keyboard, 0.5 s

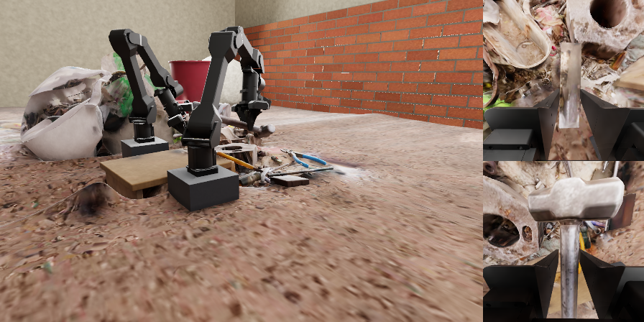R 22 192 1133, -5 98 -21, 43 -17 -89, 27. L -245 250 1349, 42 90 8, 9 4 -100, 28. Camera 480, 0 27 96, 100 0 0

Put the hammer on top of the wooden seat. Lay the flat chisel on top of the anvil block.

R> x27 L> d8 r14 s3 x28
